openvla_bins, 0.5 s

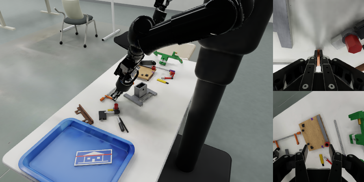R 94 -337 1199, -31 81 50, 73 -13 68, 53. L -118 41 1040, -41 56 72, -51 51 -69, 9. Camera 677, 1 -80 -60

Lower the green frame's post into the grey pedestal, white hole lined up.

179 135 147 133 106 162 149 139 132 124 127 110 115 0
